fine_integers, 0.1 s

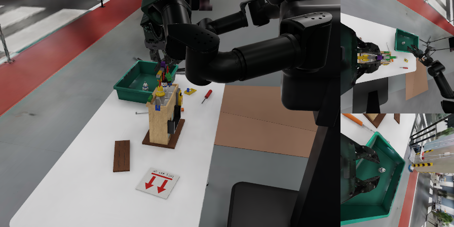R 614 -363 108, 69 33 -64, 42 -91 0, 50. L 472 -4 337, 2 -54 -84, -100 -2 -1, 18. Camera 152 1109 837, 21 -82 -54, -97 -25 0
61440,-36272,10783,-26249,-5829,-12268,5003,47167,-384,33727,19267,-18834,5675,1798

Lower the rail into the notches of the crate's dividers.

61443,-36273,10783,-26235,-5835,-12270,5036,47054,-305,32011,19298,-18827,5663,508
